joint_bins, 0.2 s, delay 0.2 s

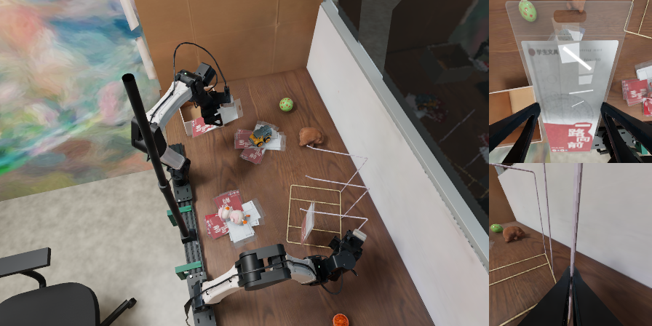R joints -4 126 72 42 -41 -7, 568 -175 149, 78 61 -16, 62 -79 -1, 3. L joints 44 70 72 -74 19 49, 207 382 238, 43 -1 -90, -9 -100 -3, 82. Camera 101 -458 1240, 13 51 -85, 97 -24 0

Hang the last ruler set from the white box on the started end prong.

128 128 128 128 128 128 0 102 110 115 143 124 101 200
